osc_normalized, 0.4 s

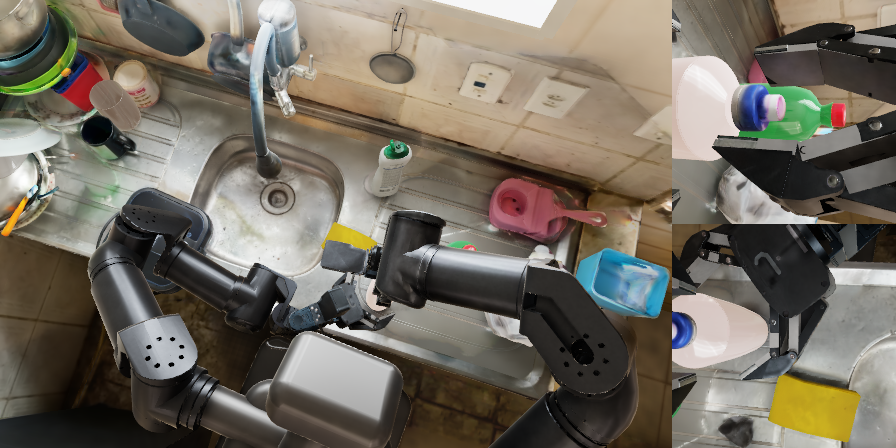R 299 -27 201, 0 0 -100, 99 14 0, 53. L 298 -30 129, 68 -69 -27, -71 -70 0, 97. Camera 124 5 1201, 24 10 -96, 38 -93 -1

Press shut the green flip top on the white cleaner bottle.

[0.000, -0.005, 0.000, -0.004, -0.003, -0.001, 0.00, -0.001, 0.003, -0.010, 0.004, 0.005, 0.000, -0.84]
